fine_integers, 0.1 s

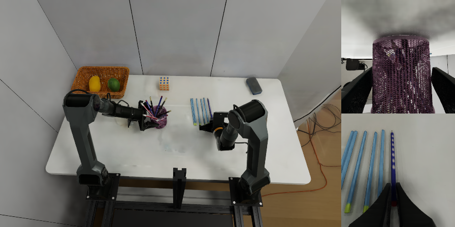R 338 -194 20, 83 8 -56, 9 -100 0, 6. L 326 99 53, 13 -86 -49, 99 16 -2, 84. Camera -191 -8 916, 53 3 -85, 3 -100 -1
33824,-19440,1953,-27344,-1270,-14529,594,32634,9869,5291,14175,16916,-8475,8414

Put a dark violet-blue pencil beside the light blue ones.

33701,-19470,1777,-27421,-1322,-14492,1908,32616,9874,5293,14174,16899,-8487,7784
